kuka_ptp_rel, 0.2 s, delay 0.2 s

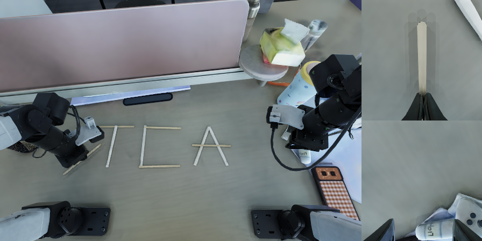R joints -1 79 62 -73 0 -70, 220 -314 124, -1 0 -100, 93 -36 -1, 49. L joints 4 78 41 -56 0 46, 182 323 36, -6 0 -100, -67 -74 4, 4. Camera 60 -3 554, 44 1 -90, 1 -100 -1

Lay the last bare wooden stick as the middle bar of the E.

R: GRIP(49.5)
L: PTP_REL {A1 0.19, A2 0.15, A3 -0.14, A4 0.08, A5 0.19, A6 0.20}
L: GRIP(0.0)
